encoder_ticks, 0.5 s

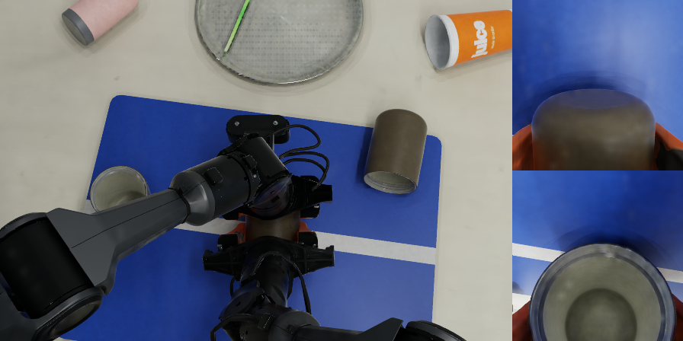R joints 58 115 -52 -75 39 -59, 279 -33 44, 70 -3 -72, -10 99 -14, 75. L joints -50 123 -89 1 49 -53, 322 -29 43, 17 -10 -98, 9 -99 12, 75. Camera -12 -42 993, 37 4 -93, 11 -99 0
2706,3353,1460,1195,2496,1375,75,1478,3451,1041,2064,2602,1442,75

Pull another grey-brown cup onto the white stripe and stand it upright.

2709,3341,1466,1196,2493,1378,60,1475,3443,1046,2073,2612,1426,60
